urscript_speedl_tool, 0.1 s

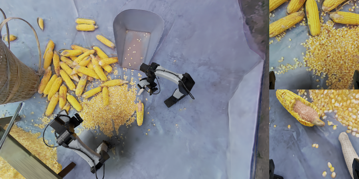R 93 1179 259, -23 78 -58, -61 35 71, 98. L -418 1020 22, -25 89 38, 82 -1 57, 98. Camera 1320, 0 98 22, 100 0 0

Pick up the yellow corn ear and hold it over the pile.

speedl(in_tool([0.040, 0.010, 0.118, 0.47, -0.08, -0.50]), a=5) # right
rq_move(0) # right
speedl(in_tool([0.000, 0.000, 0.000, 0.00, 0.00, 0.00]), a=5) # left
rq_move(0) # left
